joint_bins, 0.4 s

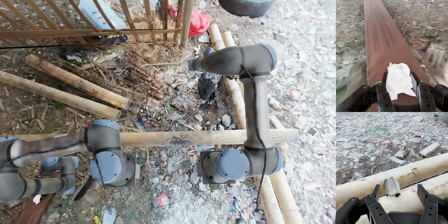R joints -84 -154 -80 -63 38 -238, 659 -529 213, -20 -81 -55, -97 24 -1, 72. L joints 11 -177 -100 53 126 -31, -136 829 82, -68 45 -57, 55 83 0, 44. Camera -41 9 1272, 36 -1 -93, -3 -100 0

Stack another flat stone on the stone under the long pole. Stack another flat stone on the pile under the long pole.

123 109 138 148 124 113 208 128 128 128 128 128 128 10
